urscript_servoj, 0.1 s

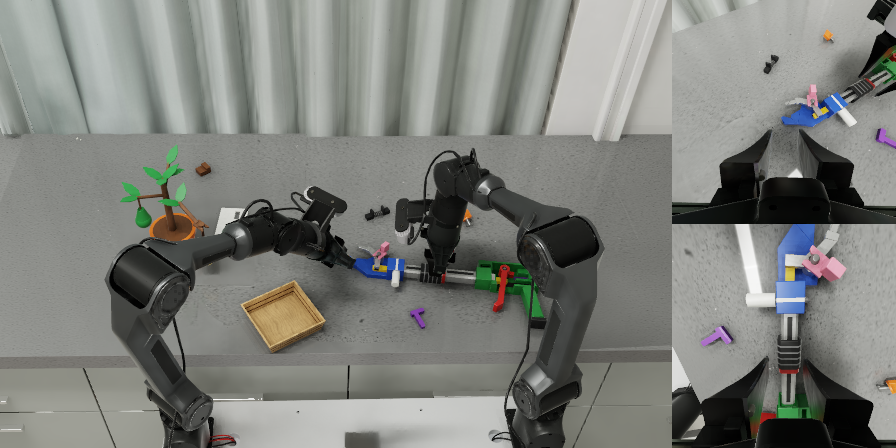R joints 24 94 -70 4 69 -55, 275 -148 58, 1 5 -100, 98 -17 0, 38. L joints -42 81 -51 -1 21 1, 289 44 81, 51 -43 -75, -64 -77 0, 29. Camera -653 64 1065, 71 -2 -70, -2 -100 0
servoj([0.4134, 1.6381, -1.2233, 0.0716, 1.2007, -0.9657]) # right
rq_move(159) # right
servoj([-0.7394, 1.4181, -0.8968, -0.0132, 0.3663, 0.0109]) # left
rq_move(182) # left

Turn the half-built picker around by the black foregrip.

servoj([0.4180, 1.6309, -1.2237, 0.0376, 1.1938, -0.9675]) # right
rq_move(156) # right
servoj([-0.7423, 1.4315, -0.8957, 0.0011, 0.3629, -0.0057]) # left
rq_move(180) # left
